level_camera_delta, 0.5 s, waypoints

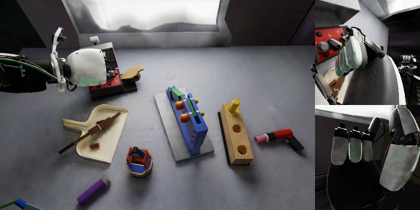R 273 208 247, -55 -83 14, -6 -13 -99, 23, tips 47 96 69, 48 48 71, 23 73 8, 36 71 -7, 49 71 -22. L -216 432 416, -7 95 29, 97 -1 24, 18, tips 28 -95 75, 28 -49 77, 18 -73 13, 35 -70 1, 50 -70 -13. Camera 500, -3 82 57, 100 4 0

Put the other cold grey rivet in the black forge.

R500500500500500500506t500499500i500501500 L500500501501500499516t500496501i500503501l500500500
